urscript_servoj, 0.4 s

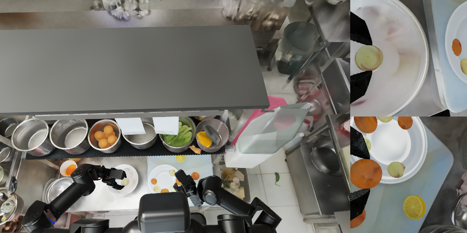R joints -7 -44 45 -133 -72 58 -52, 289 -79 76, 45 24 -86, 55 -84 6, 54. L joints -15 66 -48 -102 -3 8 -55, 306 260 13, -7 -40 -92, -99 17 0, 47. Camera 41 -37 1411, 45 -2 -90, -3 -100 0
servoj([-0.1158, -0.7676, 0.7772, -2.3173, -1.2622, 1.0144, -0.9099]) # right
rq_move(109) # right
servoj([-0.2659, 1.1450, -0.8418, -1.7767, -0.0550, 0.1471, -0.9683]) # left
rq_move(128) # left

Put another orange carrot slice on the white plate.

servoj([-0.2033, -0.5565, 0.8743, -2.1720, -1.1145, 1.0029, -0.9506]) # right
rq_move(119) # right
servoj([-0.2018, 1.2649, -0.7707, -1.9886, 0.1089, 0.3757, -0.8611]) # left
rq_move(137) # left
